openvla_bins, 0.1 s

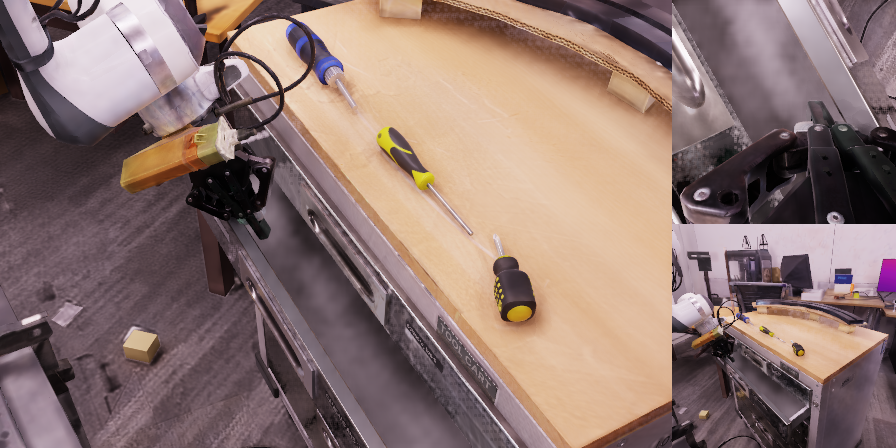R -93 5 995, 48 77 42, -86 31 41, 0. Camera 539, 0 -73 -68

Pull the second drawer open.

119 131 125 120 117 131 0
